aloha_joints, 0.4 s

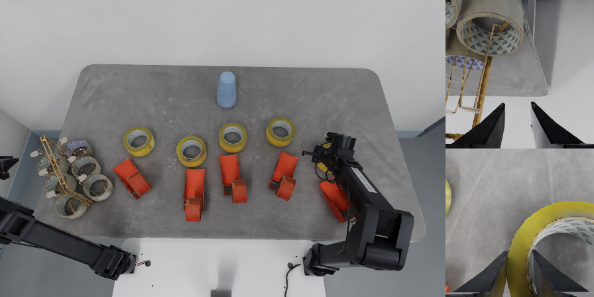R joints -11 90 48 -11 -2 1, 380 -373 62, 58 -9 -81, -19 -98 -3, 21. L joints 67 135 130 -82 49 -100, 304 679 149, 69 -26 -68, 29 95 -8, 22. Camera 0 1 907, 42 -1 -91, 1 -100 1
[1.164, 2.361, 2.272, -1.433, 0.847, -1.740, 0.25, -0.200, 1.562, 0.844, -0.199, -0.036, 0.019, 0.23]

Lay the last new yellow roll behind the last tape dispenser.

[1.164, 2.362, 2.273, -1.433, 0.849, -1.740, 0.25, -0.194, 1.634, 0.779, -0.024, -0.010, 0.003, 0.45]
